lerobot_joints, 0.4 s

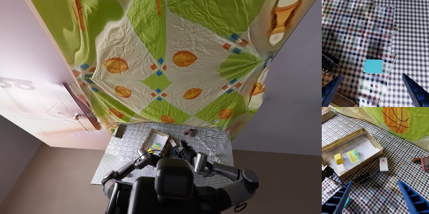R joints -42 -76 48 -144 147 -58 143, 377 -115 268, 61 38 -70, 56 -83 3, 79. L joints -23 33 -38 -110 -125 -70 -52, 287 7 88, 5 -57 -82, -100 -9 0, 101. Camera -62 17 1338, 63 4 -78, 7 -100 1
{"right_j1.pos": -41.8, "right_j2.pos": -76.2, "right_j3.pos": 48.3, "right_j4.pos": -144.1, "right_j5.pos": 147.4, "right_j6.pos": -58.5, "right_j7.pos": 143.1, "right_grip.pos": 79, "left_j1.pos": -23.3, "left_j2.pos": 32.7, "left_j3.pos": -38.1, "left_j4.pos": -109.8, "left_j5.pos": -124.9, "left_j6.pos": -69.6, "left_j7.pos": -52.3, "left_grip.pos": 100}

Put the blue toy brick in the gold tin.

{"right_j1.pos": -41.8, "right_j2.pos": -76.2, "right_j3.pos": 48.3, "right_j4.pos": -144.1, "right_j5.pos": 147.4, "right_j6.pos": -58.5, "right_j7.pos": 143.1, "right_grip.pos": 79, "left_j1.pos": -24.0, "left_j2.pos": 30.8, "left_j3.pos": -39.4, "left_j4.pos": -106.7, "left_j5.pos": -125.5, "left_j6.pos": -68.6, "left_j7.pos": -50.7, "left_grip.pos": 68}
